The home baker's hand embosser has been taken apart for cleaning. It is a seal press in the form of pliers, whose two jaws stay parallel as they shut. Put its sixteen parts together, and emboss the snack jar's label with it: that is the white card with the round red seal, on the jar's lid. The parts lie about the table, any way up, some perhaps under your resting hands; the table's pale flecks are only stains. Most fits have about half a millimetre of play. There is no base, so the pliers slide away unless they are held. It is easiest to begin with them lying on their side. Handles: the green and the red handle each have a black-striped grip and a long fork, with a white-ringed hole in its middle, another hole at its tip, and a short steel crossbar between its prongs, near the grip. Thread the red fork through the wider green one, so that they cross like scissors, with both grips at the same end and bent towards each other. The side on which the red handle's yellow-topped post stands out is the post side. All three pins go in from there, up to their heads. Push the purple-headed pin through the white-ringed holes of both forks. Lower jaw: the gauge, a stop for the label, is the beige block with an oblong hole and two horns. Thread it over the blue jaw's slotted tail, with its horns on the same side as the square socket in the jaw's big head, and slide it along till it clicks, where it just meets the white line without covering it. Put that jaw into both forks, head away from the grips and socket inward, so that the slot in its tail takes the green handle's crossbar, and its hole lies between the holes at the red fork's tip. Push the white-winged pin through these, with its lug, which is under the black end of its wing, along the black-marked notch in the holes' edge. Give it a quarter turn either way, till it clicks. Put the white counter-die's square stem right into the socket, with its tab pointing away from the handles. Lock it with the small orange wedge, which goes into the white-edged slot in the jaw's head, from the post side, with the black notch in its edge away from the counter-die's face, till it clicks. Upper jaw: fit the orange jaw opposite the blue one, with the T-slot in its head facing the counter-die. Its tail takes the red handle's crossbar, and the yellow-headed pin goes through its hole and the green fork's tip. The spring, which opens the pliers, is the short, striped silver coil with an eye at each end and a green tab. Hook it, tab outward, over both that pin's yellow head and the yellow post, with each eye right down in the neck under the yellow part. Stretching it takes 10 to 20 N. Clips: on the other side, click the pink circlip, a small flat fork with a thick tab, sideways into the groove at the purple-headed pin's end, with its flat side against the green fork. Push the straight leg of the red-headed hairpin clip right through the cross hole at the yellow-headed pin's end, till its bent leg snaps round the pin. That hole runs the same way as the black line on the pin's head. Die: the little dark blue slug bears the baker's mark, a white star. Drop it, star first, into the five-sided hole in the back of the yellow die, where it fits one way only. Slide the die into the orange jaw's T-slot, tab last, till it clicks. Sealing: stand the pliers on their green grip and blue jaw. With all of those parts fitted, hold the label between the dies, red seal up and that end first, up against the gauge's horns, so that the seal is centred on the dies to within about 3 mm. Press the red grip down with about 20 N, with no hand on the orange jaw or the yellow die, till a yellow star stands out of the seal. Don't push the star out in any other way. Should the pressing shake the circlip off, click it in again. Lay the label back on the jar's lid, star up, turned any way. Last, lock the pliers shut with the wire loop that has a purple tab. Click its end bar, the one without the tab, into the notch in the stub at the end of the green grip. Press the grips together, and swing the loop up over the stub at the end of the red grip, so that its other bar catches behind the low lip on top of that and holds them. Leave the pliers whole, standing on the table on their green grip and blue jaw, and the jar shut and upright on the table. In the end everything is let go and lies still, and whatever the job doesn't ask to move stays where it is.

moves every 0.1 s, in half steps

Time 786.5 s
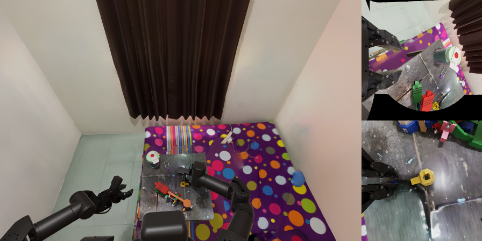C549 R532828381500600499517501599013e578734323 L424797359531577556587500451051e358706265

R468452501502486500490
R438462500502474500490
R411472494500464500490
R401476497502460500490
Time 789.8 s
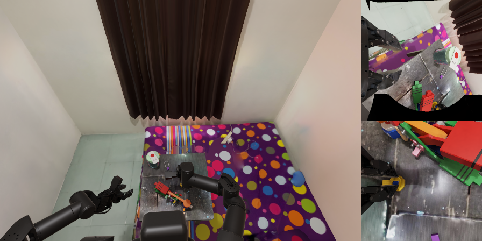C549 R512828380501600500488500599019e568733328 L424797359531577556587500451051e358706265

R502452500
R529458509500502500516
R553476511500502500516
R551486509500502500512
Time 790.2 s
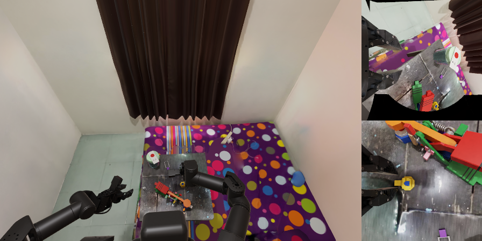C549 R518822381501600500488500599032e573729327 L424797359531577556587500451051e358706265

R533490505500500500505
R514494501
R506498501
hold
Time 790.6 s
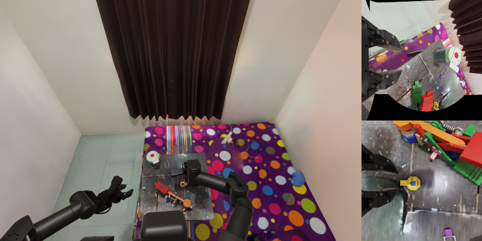C549 R521821382501600500488500599035e576728327 L424797359531577556587500451051e358706265

hold
hold
R500522498500504502500
R498546496502508502500
R495552492
